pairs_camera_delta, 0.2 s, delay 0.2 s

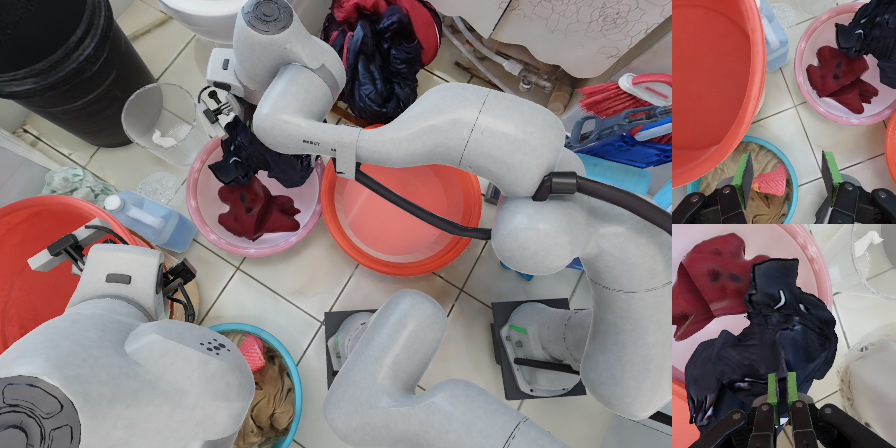R -188 -226 798, -28 17 94, -60 -80 -3, 10. L -267 93 530, -25 -8 96, 78 -60 15, 65. Camera 1069, 2 -22 -98

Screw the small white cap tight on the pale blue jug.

R: position x=+2 y=+19 z=+66 rotation rx=-0.5 ry=-0.2 rz=+1.1 grip=-10 | L: position x=+0 y=+0 z=+0 rotation rx=-0.1 ry=+0.0 rz=+0.0 grip=+1
